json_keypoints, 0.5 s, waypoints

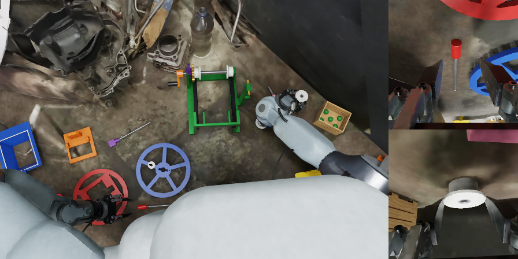R 455 -402 29, 35 -62 -70, 87 50 0, 49. L 96 275 62, 0 -52 -86, 100 -1 1, 42. Camera 104 48 1194, 22 -2 -98, -9 -100 0
{"right": {"points": [412.4, -327.8, 113.2, 425.0, -419.0, 28.8, 484.9, -384.4, 28.6]}, "left": {"points": [96.2, 337.1, 164.7, 127.3, 274.8, 62.3, 65.4, 275.4, 61.8]}}

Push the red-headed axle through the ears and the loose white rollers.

{"right": {"points": [412.3, -327.8, 113.1, 443.2, -408.4, 28.7, 466.5, -394.9, 28.7]}, "left": {"points": [93.1, 330.6, 156.4, 122.9, 268.0, 53.7, 61.0, 269.4, 53.6]}}
